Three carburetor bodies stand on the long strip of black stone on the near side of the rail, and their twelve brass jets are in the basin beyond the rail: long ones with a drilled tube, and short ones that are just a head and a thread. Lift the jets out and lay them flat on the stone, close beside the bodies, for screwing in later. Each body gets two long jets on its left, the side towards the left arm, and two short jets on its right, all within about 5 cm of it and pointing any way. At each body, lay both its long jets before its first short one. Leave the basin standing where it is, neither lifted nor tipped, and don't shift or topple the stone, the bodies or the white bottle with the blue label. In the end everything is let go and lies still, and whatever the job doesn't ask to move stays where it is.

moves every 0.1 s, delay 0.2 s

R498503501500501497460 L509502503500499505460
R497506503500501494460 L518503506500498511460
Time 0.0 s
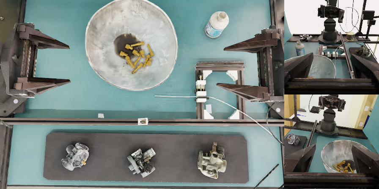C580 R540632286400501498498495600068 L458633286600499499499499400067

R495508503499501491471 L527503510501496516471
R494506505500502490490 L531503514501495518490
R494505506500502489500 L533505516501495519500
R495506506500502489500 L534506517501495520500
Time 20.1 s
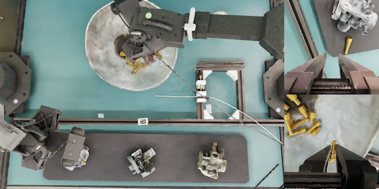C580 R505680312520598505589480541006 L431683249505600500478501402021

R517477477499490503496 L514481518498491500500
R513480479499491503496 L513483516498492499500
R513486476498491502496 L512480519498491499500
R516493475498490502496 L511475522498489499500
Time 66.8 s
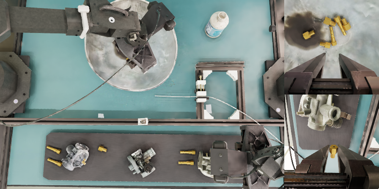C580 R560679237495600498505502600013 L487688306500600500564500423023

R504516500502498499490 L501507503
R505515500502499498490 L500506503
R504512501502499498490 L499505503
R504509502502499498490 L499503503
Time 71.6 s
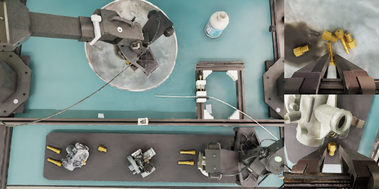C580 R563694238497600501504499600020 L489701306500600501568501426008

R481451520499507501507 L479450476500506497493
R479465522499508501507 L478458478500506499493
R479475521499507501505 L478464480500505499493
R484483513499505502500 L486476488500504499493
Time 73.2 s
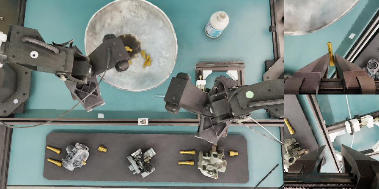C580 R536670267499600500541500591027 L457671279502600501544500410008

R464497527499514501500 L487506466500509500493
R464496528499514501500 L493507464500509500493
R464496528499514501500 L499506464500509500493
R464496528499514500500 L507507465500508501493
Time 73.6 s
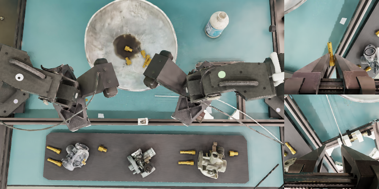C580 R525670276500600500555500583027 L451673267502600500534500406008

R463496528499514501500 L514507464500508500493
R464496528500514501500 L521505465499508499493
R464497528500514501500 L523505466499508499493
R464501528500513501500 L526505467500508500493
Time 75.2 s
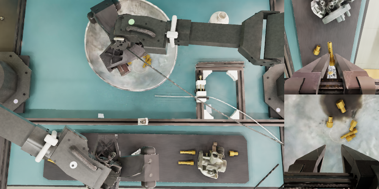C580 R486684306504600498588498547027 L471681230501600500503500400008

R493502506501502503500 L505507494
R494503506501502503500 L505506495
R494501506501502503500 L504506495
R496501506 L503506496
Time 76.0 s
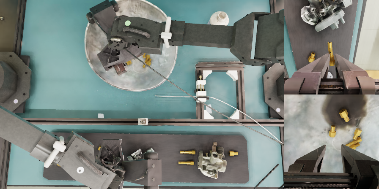C580 R484689308502600498589499546027 L473686227501600500501500400008

R499494505 L501499498
R499494505 L501499498
R498493506
R498493506
R498494505
R498494503
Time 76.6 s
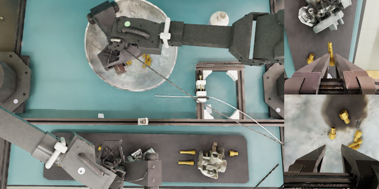C580 R484690308503600498589499545027 L473687227501600500501500400008

R498494501
R497494499
R498494499
R498495499
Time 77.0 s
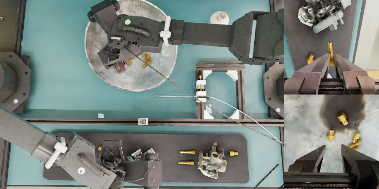C580 R484690309502600498590499544027 L473687227501600500501500400008

R498495500
R498495500
R499496500
hold
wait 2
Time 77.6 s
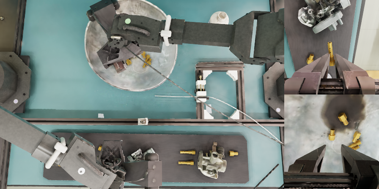C580 R483689309501600498590500544027 L473687227502600500501500400008

hold
R502510500499501500500 L499508501500501497494
R502518500 L498515501500501495494
R504523499499502499500 L495518502501501495494
R505522500 L494515503501501496494
R504522500 L496513502
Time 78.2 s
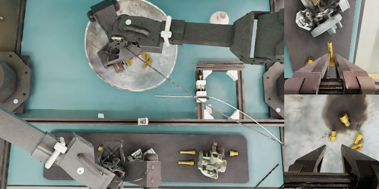C580 R483691309500600498590501544027 L474689226505600499500499400008

R502521501 L499510501
R502522501500500497500 L499510501
R502524501499500496500 L498512501
R502523501499500497500 L498510501
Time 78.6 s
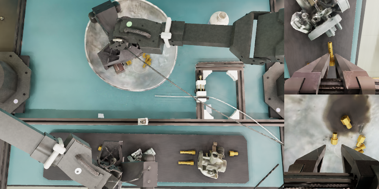C580 R482693309498600498590503543027 L474693226509600499498499400008

R502521501 L497510502
R503521501 L497510502
R504520501500500497500 L497508502
R505519501500500496500 L496506503
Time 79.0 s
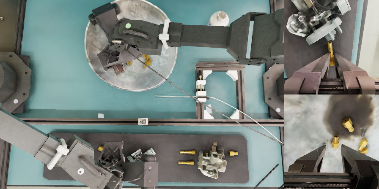C580 R482696309498600498590503543027 L475696226509600499498499400008

R506518500500500496500 L495505503
R506517500499500496500 L496504503
R506516500499500496500 L496504503
R506516500499500496500 L496504503
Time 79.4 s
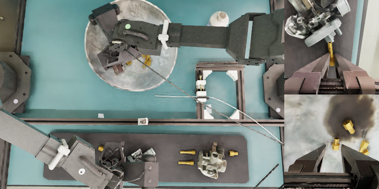C580 R481697309498600498590503543027 L475697226509600499498499400008

R504512500 L496504502
R504508500 L498502501
R503504501
R501502500
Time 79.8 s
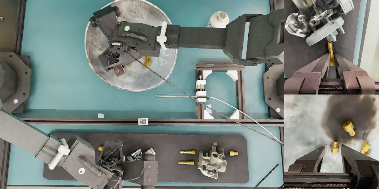C580 R482700309500600497591501542027 L474698226509600500499500400008

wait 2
R501502500
R501502500
R501502500500500500474 L500500500500500500514
R501502500500500500474 L500500500500500500508
R500501501501500500486
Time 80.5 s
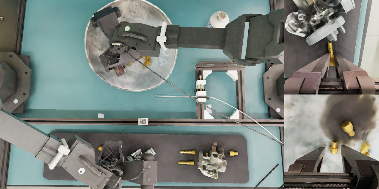C580 R483701309501600497591501542021 L474698227508600500499500400009

R501501501500500500489
R501501501500500500489
R501501501500500500489
R503486499500499500490 L500487500
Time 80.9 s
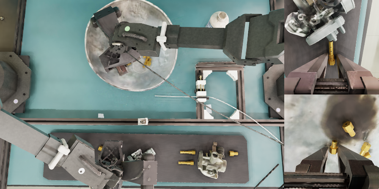C580 R483701309501600497591501542013 L474698227508600500499500400015

R505471496 L500474500
R520457487501495500490 L497458510500497500500
R530444478501491503490 L497445518498495498500
R536440470501487504490 L490445529498493498511
R539443466500486503490 L483452540499490499511
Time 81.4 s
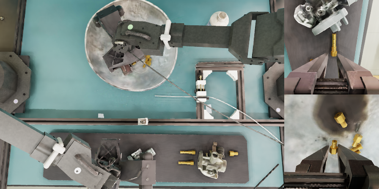C580 R488695308505600497589497545013 L471691228506600501500501400015

R536452469500487503490 L482464537499490500507
R532460474500489503490 L484473530499492500500
R528465478500490503490 L486479525499493500500
R529473478500490502490 L486484527499493500500
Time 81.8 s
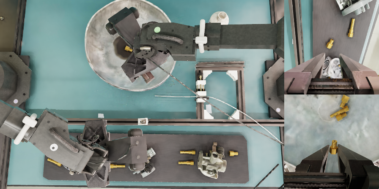C580 R502679298504600497582499558013 L466677240507600501509500400026

R531479475500489502490 L485488531500491500500
R533487474500488502490 L486493534500490500500
R533492473500487502490 L487496536500490500500
R533496473500487502490 L491498537499490501500
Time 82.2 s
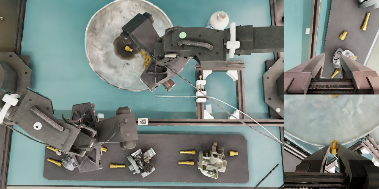C580 R512672293504600497576499565013 L462672247506600501517500401026

R532498473500487502490 L495499538499490501500
R532499472500487502490 L501499538499490501500
R531500472500486502490 L505499537500491500500
R531501471500486501490 L510499535500491500500
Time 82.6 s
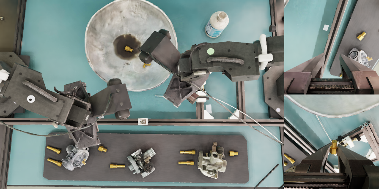C580 R525672283503600497564500577013 L459671261505600502530500405026

R531501471500486501490 L514499534500491501500
R530501470500487501490 L519500532499491501500
R529502469500487501490 L523499530499490501500
R527502467500487501490 L526499529499491500500
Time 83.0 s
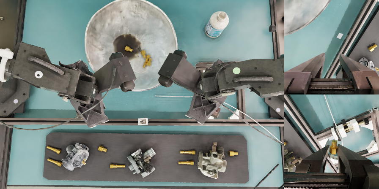C580 R537672274503600498551500586013 L462671273504600502541500409026

R526503466500487501490 L528498527499491500500
R524503465500487501490 L529500527499491500500
R523503464500488501490 L530500526500491500500
R520504462500488500490 L530505526500492500500
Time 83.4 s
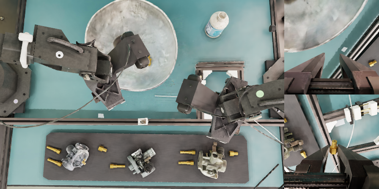C580 R547673263503600499537500593013 L471672282503600502551500414026

R519504460500488500490 L529509525499492500500
R517504459500489500490 L529512525499492500500
R516505459500489500490 L528513524499492500500
R514507459500489500490 L528514524500492499500
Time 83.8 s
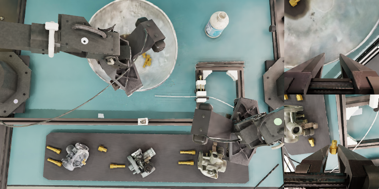C580 R554674251503600499523500597013 L480675290501600502559501419026

R512505458500489501490 L527513524500492499500
R506502470500493501490 L519508517500495499500
R506506474500495500490 L517507517500496499500
R506510476500496500490 L516508516499496499500
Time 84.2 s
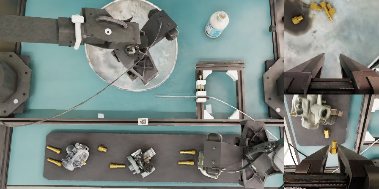C580 R560676239503600500511500599013 L488680297500600501565501424026

R508511475500495501490 L516509516499496499500
R505506480499496501490 L511505513500497498500
R502508487 L508505509
R500511492 L507506505
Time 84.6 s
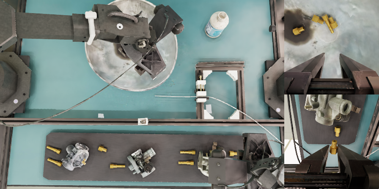C580 R563679232503600501506499600013 L493684301499600501568501427026

R500512493 L505508505
R502512495500499500490 L504506505
R504512495 L502505505
R504512495 L501506505
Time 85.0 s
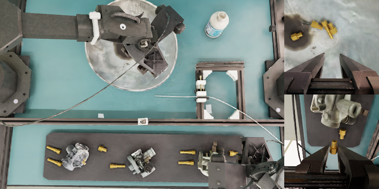C580 R563681230502600499505501600013 L494687302501600501569500427026

R504512495 L501507505
R504511496 L501507505500498500500
R503508497 L500504504
R503506497 L499502504
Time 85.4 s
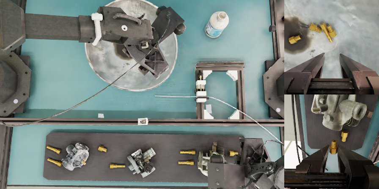C580 R563684230502600499505501600013 L495689302501600501569500427026

R503504497 L499501504
R503503497 L499500504
R503503497 L500500504
R503503497 L500499504
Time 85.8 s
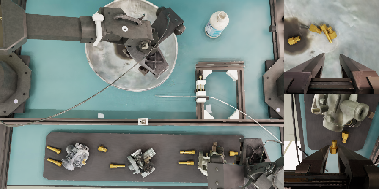C580 R563685230502600499505501600013 L495690302501600501569500428026

R502502498 L500500504
L500499502
hold
hold
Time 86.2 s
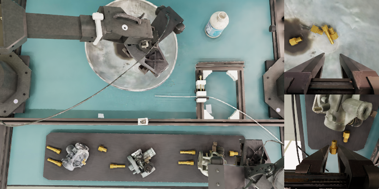C580 R564686229502600500504500600013 L495690303501600501570500428026

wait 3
R500503499 L501504500499496499500
R499507499500499500490 L502508499498492498500
R500512500 L499515498497490497500
R500514501 L496519498497491498500
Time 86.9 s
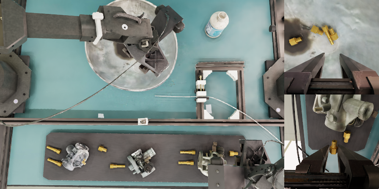C580 R564687229502600499504500600013 L496691303502600501572499431026

R500513501 L496518498498493499500
R500512501 L498515498498496499500
R500511501 L500513499
R500510501 L501511500
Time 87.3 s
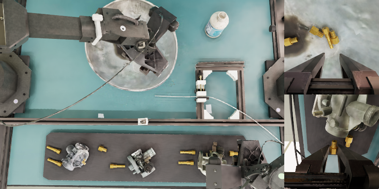C580 R564691229502600500504500600013 L496696303505600498579495438026

R501509501 L501511500
R501507501 L501509500
R501507501 L501508499
R500508501 L501507500
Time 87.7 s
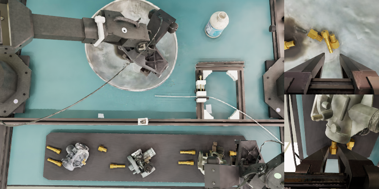C580 R563694229502600500504500600013 L496699303505600498579494439026

R501506501 L501505499
R501503501 L500503499
R501501502
L499502499
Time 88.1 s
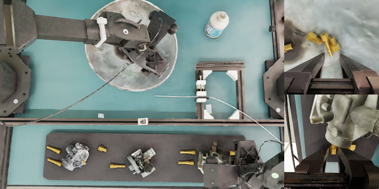C580 R563696229502600500504500600013 L496701303505600498579495439026

L499502499
L499502499
L499502499
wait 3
L501501501
L502501502
L502501502500500500474
L501501502500500501474
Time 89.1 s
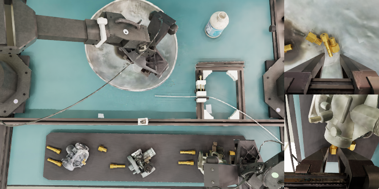C580 R564696229503600500504500600013 L496701303505600498579494439026

L501500502501500500487
L502500502501500500493
L502500502501500500493
L502500501500500500493
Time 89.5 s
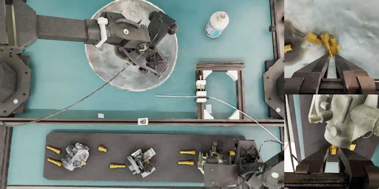C580 R564696229503600500504500600013 L496702303505600497579494439008

hold
hold
hold
hold
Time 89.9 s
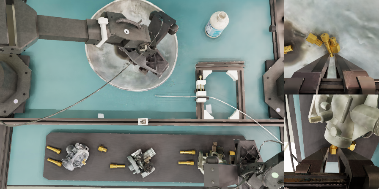C580 R564696229503600500504500600013 L497702303505600497579495439008

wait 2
L500495500
L500490500
L500483500
L502476500
L504477501
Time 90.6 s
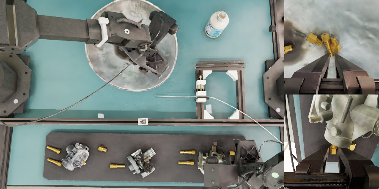C580 R564696229503600500504500600013 L496702303503600497579496439008

L505480501501500497494
L505485501501500497494
L504487501501500497494
L504487501501500497494
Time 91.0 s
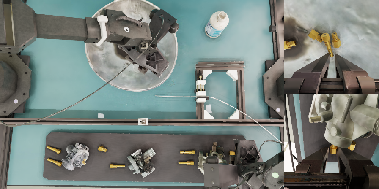C580 R564696229503600500504500600013 L496699303502600497579497439008

L505487500501500496494
L504490500
L502495500
hold
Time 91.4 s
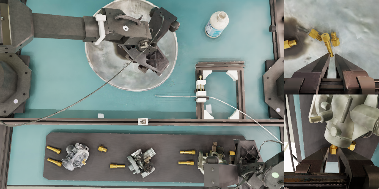C580 R564696229503600500504500600013 L496697303503600498579496439008

hold
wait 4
R500500500500500500514
R500500500500500500508
R500500500500500500505
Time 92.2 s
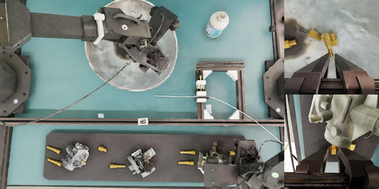C580 R564696229503600500504500600013 L497696303505600498579495439008

hold
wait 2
R501485502 L499487498
R501469504500499500500 L498473495
R499458520499493500500 L491463482500504501494
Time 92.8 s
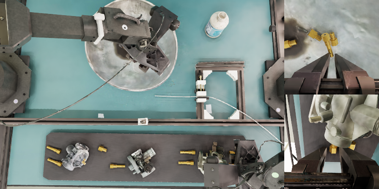C580 R564696229503600500504500600020 L497695303505600498579495439008

R496455535498489500500 L486458469500508500494
R488456546498487500507 L477459460500511500494
R484459551498486499507 L469463458500512501494
R482469543499487499500 L468473467500511502494
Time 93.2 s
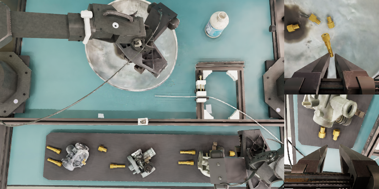C580 R563682237502600498493502600021 L493682297506600498576494435008

R480474535499489499500 L470481474501511502494
R484482521499491499500 L477491483501508503494
R481489521498490499500 L476498484501508503494
R476494524498488500500 L472502481500510503494
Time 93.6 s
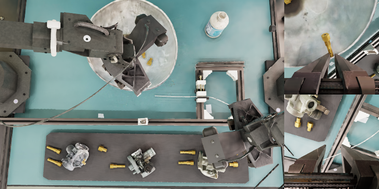C580 R558671252504600497476504597026 L483671286506600498567494426007

R472497528498488499500 L469504478500511502494
R470500528498487498500 L468506477500512502494
R470501528498487498500 L467508477501512502494
R469501527498486498500 L467509478501512502494
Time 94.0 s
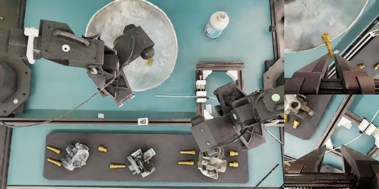C580 R550668262505600495460506592026 L473669280505600498559495419007

R468501526497486498500 L468510478501512503494
R468501526497486498500 L468511478501512503494
R468501526498486498500 L469513477501512503494
R468501526498486498500 L470514475501512503494
